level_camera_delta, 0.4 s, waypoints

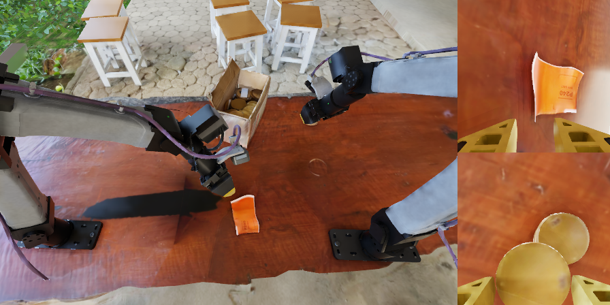R 268 483 461, -14 90 41, 93 -3 38, 50. L -8 491 211, 58 74 -34, 24 -55 -80, 22. Camera 552, -2 84 55, 100 2 0

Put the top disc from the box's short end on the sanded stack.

R516498510497498502496 L500499501499501500501
